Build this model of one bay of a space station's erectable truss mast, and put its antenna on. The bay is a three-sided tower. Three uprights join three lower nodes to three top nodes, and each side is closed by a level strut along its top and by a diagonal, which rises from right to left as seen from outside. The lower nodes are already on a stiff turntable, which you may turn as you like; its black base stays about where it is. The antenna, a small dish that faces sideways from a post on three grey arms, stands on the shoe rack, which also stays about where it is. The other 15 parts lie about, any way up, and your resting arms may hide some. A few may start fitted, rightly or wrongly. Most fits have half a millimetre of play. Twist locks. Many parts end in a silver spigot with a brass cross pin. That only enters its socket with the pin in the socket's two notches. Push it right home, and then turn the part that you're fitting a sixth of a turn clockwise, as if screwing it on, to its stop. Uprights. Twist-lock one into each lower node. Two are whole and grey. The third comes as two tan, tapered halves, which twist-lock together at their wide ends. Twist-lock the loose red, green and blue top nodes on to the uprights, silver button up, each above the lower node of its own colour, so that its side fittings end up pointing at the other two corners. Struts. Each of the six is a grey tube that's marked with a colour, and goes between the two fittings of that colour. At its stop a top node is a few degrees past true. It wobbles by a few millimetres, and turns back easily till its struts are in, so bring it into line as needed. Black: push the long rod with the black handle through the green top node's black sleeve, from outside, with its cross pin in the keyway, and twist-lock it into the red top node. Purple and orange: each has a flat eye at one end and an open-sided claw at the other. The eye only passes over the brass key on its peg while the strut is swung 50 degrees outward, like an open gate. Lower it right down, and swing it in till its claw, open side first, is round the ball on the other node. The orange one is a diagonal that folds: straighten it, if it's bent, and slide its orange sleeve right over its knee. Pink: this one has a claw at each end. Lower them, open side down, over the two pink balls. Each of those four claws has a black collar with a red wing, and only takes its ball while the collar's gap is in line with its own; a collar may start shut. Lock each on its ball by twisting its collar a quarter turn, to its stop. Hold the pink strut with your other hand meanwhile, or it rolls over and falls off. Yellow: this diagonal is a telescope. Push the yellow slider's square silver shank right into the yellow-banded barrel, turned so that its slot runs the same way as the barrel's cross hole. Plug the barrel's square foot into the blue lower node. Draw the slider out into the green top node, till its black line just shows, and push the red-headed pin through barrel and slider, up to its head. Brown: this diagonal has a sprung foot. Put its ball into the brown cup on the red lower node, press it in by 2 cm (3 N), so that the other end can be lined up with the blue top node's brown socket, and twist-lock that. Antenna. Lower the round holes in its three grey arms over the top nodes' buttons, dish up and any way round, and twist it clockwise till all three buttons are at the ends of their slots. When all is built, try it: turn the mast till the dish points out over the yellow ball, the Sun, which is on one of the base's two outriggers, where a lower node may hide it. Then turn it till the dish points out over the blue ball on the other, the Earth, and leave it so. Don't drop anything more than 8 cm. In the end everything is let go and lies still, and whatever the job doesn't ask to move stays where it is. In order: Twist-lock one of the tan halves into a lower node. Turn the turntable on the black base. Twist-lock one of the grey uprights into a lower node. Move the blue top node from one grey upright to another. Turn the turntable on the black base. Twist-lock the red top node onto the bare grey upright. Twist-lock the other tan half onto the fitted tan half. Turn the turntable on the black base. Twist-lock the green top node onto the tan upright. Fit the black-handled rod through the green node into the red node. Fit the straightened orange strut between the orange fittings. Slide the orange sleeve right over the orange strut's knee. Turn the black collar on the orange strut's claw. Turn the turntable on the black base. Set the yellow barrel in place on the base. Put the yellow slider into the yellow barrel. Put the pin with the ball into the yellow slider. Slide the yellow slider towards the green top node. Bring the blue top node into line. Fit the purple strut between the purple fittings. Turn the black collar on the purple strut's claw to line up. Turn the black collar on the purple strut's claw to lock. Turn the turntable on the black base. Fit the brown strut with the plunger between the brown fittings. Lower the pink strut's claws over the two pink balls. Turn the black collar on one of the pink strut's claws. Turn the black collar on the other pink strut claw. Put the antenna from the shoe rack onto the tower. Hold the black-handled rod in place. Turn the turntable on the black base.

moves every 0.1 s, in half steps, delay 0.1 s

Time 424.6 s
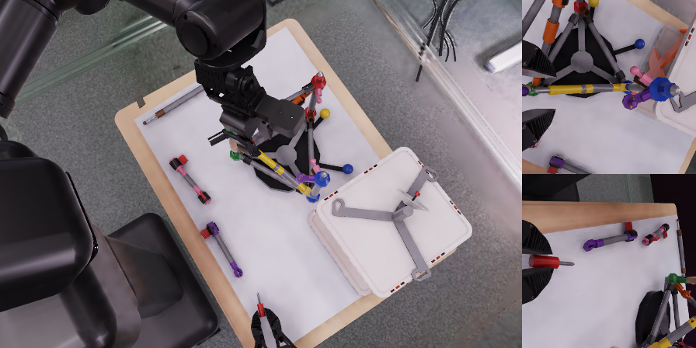C575 R502764237474558578595500532014e492662147 L501717322520597487448499414035e429646369

L502530501506498510500
L503532499506498510500
L499534497506500510500e525474475
L498528499504500509500e519466478
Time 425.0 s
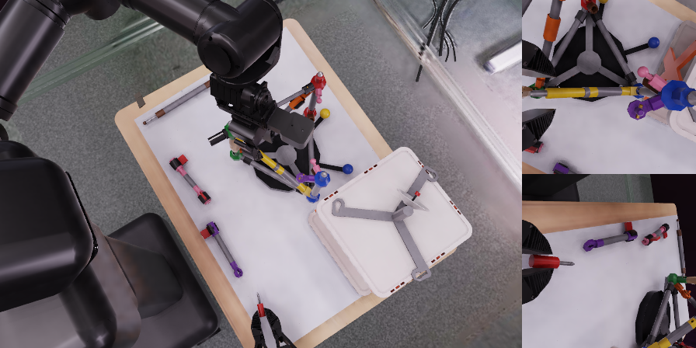C575 R502764237474558578595500532014e492662147 L502724322513599491450499414035e435644364

L501518507508500507500
L503516504506498506500
L500514500
L500514500503500504500e510482487
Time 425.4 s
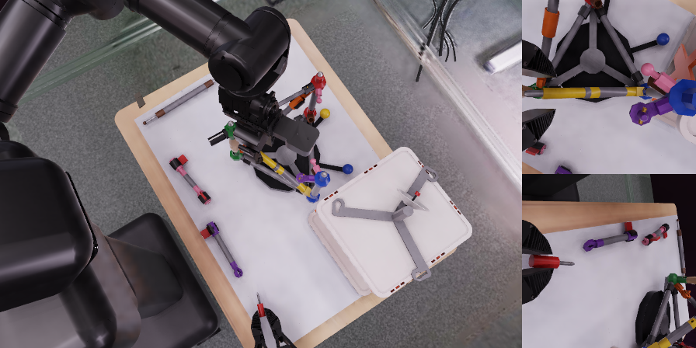C575 R502764237474558578595500532014e492662147 L502728323509599494450499413035e439640361

L498516499503500504500e511478484
L501512503504500505500
L499510502
L501506498
